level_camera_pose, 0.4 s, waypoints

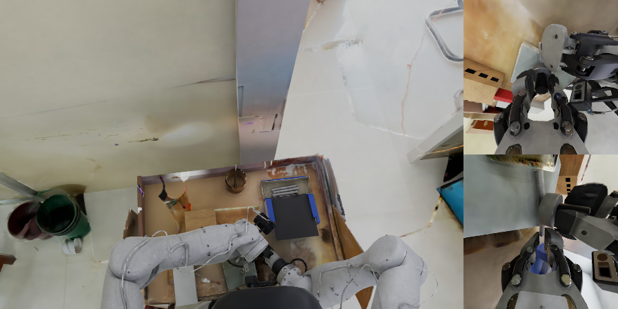R 88 1250 162, -58 49 65, -31 -87 38, 9. L 44 1215 135, 1 100 -1, 67 -2 -74, 25. Camera 1280, 0 93 38, 100 0 0
R522813290442549565469413538009 L511804284501600499567498426025

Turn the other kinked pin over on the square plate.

R520810291442547566467412534006 L510806283501600499567498426000
